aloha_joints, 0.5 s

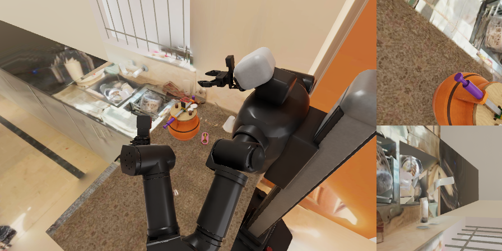R joints 3 -16 -15 -156 -43 72 -14, 481 -216 318, 95 17 -27, 17 -98 -2, 92. L joints 29 65 55 -145 57 75 -42, 348 289 281, 42 -50 -76, -78 -63 -2, 74. Camera -93 565 987, 43 -50 -75, -76 -65 0
[0.502, 1.132, 0.969, -2.539, 0.989, 1.301, -0.739, 0.80, 0.046, -0.280, -0.255, -2.720, -0.755, 1.252, -0.242, 1.00]

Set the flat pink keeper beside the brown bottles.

[0.377, 1.799, 0.309, -2.487, 1.638, 0.706, 0.092, 0.76, 0.046, -0.280, -0.255, -2.720, -0.755, 1.252, -0.242, 1.00]
